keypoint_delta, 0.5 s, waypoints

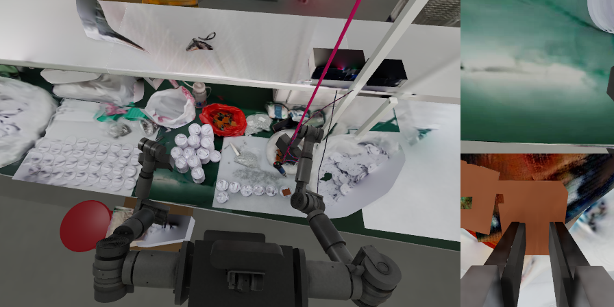R 308 1256 520, -8 99 -6, 57 0 -82, 13. L -344 1194 434, 2 100 0, 100 -2 -7, 80. Camera 1289, 1 92 40, 100 -1 0

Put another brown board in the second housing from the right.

R515501494516500504513500513 L500500500
